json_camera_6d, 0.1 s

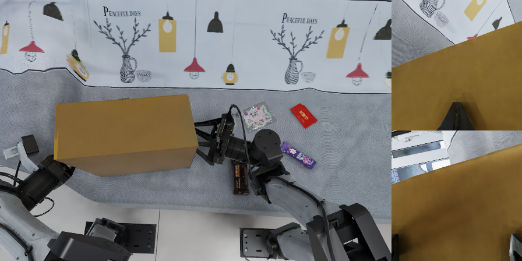R -2 16 662, -95 -27 15, -2 53 84, 93. L -294 53 627, 45 -61 65, 62 -31 -72, 0. Camera 806, 0 -34 -94
{"right": {"position": [-0.002, 0.016, 0.662], "rotation": [0.312, -0.799, 0.514, -0.021, 0.535, 0.845], "gripper": 0.093}, "left": {"position": [-0.294, 0.053, 0.627], "rotation": [-0.642, -0.728, -0.241, 0.622, -0.310, -0.720], "gripper": 0.000}}

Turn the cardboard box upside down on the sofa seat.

{"right": {"position": [-0.020, 0.027, 0.619], "rotation": [0.174, -0.858, 0.484, -0.013, 0.489, 0.872], "gripper": 0.093}, "left": {"position": [-0.264, 0.039, 0.597], "rotation": [-0.687, -0.714, -0.137, 0.496, -0.322, -0.807], "gripper": 0.000}}
